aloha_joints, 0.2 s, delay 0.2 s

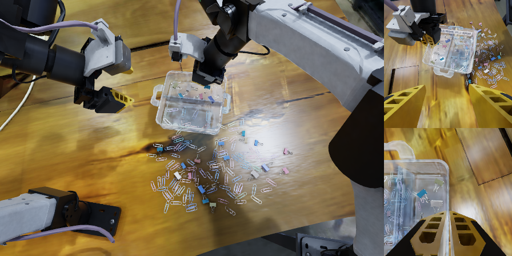R joints 39 132 119 -59 -23 -47, 365 65 110, -2 49 -87, 100 0 -2, 2. L joints -4 75 65 -61 38 66, 267 189 205, 23 -63 -74, -96 -26 -8, 64. Camera 48 -1 563, 36 12 -92, 15 -99 -7
[-0.070, 1.308, 1.142, -1.058, 0.667, 1.151, 0.68, 0.673, 2.298, 2.078, -1.033, -0.399, -0.820, 0.02]

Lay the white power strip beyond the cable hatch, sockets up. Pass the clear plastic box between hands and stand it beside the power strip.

[-0.305, 1.269, 1.111, -1.020, 0.638, 1.093, 0.62, 0.673, 2.298, 2.078, -1.033, -0.399, -0.820, 0.00]
